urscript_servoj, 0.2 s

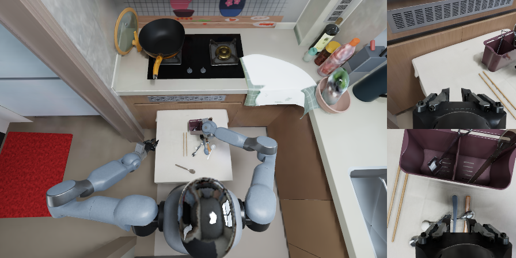R joints -2 66 -63 73 126 -41 53, 473 -79 84, 5 3 -100, 22 -97 -1, 29. L joints 10 -12 68 -108 -72 1 -11, 444 273 199, 64 -33 -69, -46 -89 0, 23. Camera 64 31 1416, 35 -2 -94, -3 -100 1
servoj([-0.0351, 1.1462, -1.0963, 1.2778, 2.1931, -0.7156, 0.9309]) # right
rq_move(183) # right
servoj([0.1770, -0.2082, 1.1844, -1.8836, -1.2486, 0.0225, -0.1900]) # left
rq_move(199) # left

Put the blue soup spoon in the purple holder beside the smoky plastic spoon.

servoj([-0.0193, 1.1743, -1.1245, 1.2248, 2.2183, -0.7243, 0.9251]) # right
servoj([0.1640, -0.1740, 1.1788, -1.8836, -1.2445, 0.0403, -0.1399]) # left
rq_move(197) # left
